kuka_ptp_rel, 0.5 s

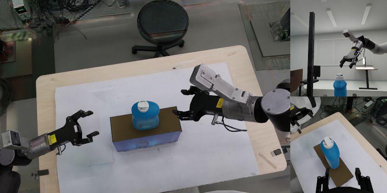R joints 92 75 -81 -129 95 49 1, 381 -84 392, 42 62 -66, 84 -55 1, 57. L joints -16 55 35 -80 -74 -25 -77, 379 180 330, 17 -94 28, -98 -18 0, 57. Camera 163 55 1057, 35 -6 -93, -16 -99 0

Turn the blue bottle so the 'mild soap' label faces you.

R: PTP_REL {A1 -0.39, A2 3.37, A3 -0.55, A4 1.43, A5 -7.32, A6 -2.07, A7 10.23}
R: GRIP(57.4)
L: GRIP(57.4)
